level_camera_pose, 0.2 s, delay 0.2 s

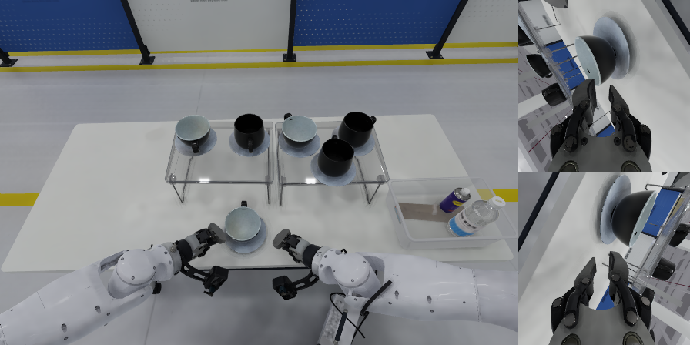R 47 729 273, -60 58 55, -50 -81 31, 22. L -125 700 278, 60 56 57, -50 82 -29, 21. Camera 780, -2 82 57, 100 2 0
R512682318440558555450419531022 L469675319560556557450582471021

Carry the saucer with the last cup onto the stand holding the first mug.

R509684317440557556450419530022 L465680318560557556450581470022
